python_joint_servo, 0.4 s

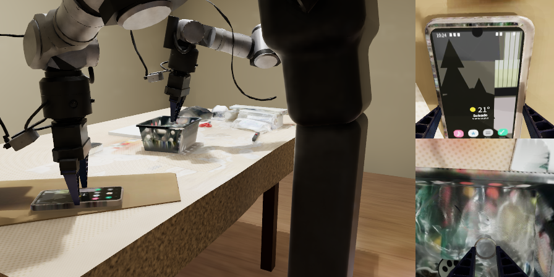R joints -59 -32 37 -87 -48 94 -56, 462 -118 89, 26 7 -96, 26 -97 0, 23. L joints -43 75 -53 -87 82 70 29, 348 384 24, 0 0 -100, 62 -79 0, 84. Camera -216 866 294, 47 -85 -22, -87 -49 0
right.servo_j([-1.035, -0.567, 0.654, -1.514, -0.843, 1.633, -0.985])
right.gripper.move(0.023)
left.servo_j([-0.758, 1.309, -0.922, -1.523, 1.434, 1.222, 0.504])
left.gripper.move(0.084)

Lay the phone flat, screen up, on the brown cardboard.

right.servo_j([-1.040, -0.584, 0.720, -1.482, -0.868, 1.567, -0.972])
right.gripper.move(0.015)
left.servo_j([-0.756, 1.304, -0.924, -1.513, 1.433, 1.219, 0.510])
left.gripper.move(0.060)
